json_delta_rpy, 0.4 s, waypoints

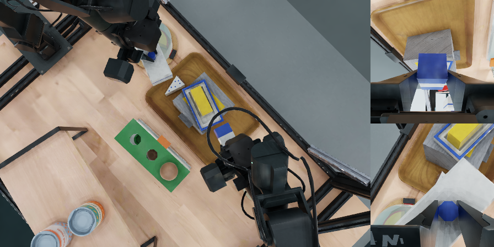R -190 -160 186, -21 45 -87, 90 44 1, 17. L -183 124 154, -18 -54 -82, 96 -29 -3, 37. Camera -113 39 732, -4 -5 -100, -73 69 0

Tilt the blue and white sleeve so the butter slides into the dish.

{"right": {"position": {"x": -0.2, "y": 0.0, "z": 0.1}, "rotation": {"roll": -0.1, "pitch": 0.0, "yaw": 0.0}, "grip": 0.00}, "left": {"position": {"x": -58.0, "y": 30.1, "z": -67.7}, "rotation": {"roll": -7.7, "pitch": 6.4, "yaw": 9.7}, "grip": 0.41}}
